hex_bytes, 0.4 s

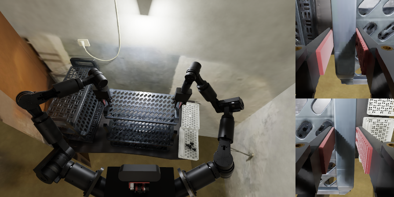R 246 993 546, 0 100 5, 100 0 -10, 28. L -275 1004 562, 0 100 3, 100 0 -10, 28. Camera 1461, 2 85 52, 100 -3 0

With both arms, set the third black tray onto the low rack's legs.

6D17FD7F4800800800FFF6D77FE80E80277A801B94
